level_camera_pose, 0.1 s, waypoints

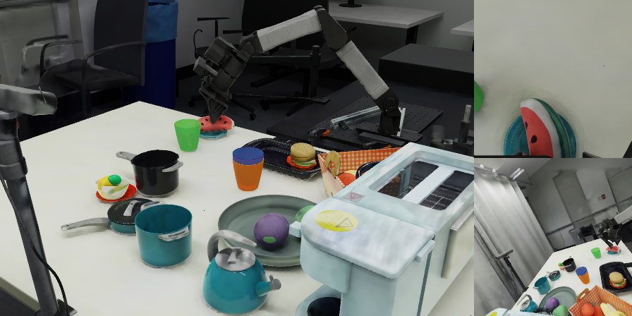R -72 558 1562, -59 81 1, -1 -2 100, 66. Camera 614, 0 41 91, 100 0 0
R482639641441581501499498600066

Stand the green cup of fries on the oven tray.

R481633640437578500498498600067
